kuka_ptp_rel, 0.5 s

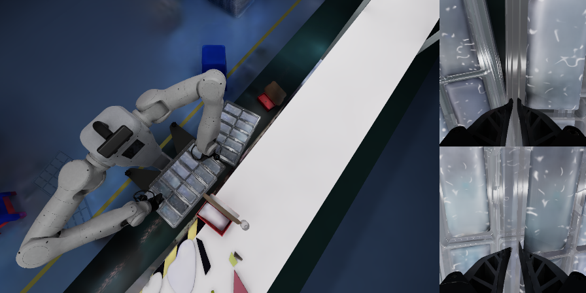R joints -3 -12 -39 -133 -48 -22 40, 214 -157 106, 4 31 -95, 0 95 31, 14. L joints 146 46 -102 -126 -152 11 35, 260 250 111, 0 5 -100, -1 -100 -5, 10. Camera 468 90 1224, -17 21 -96, 77 64 0

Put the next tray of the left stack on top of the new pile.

R: PTP_REL {A1 1.14, A2 5.91, A3 -0.27, A4 1.20, A5 -2.81, A6 -6.10, A7 -2.16}
R: GRIP(0.0)
L: PTP_REL {A1 3.58, A2 3.73, A3 -5.44, A4 -0.25, A5 -4.52, A6 -3.14, A7 2.28}
L: GRIP(0.0)
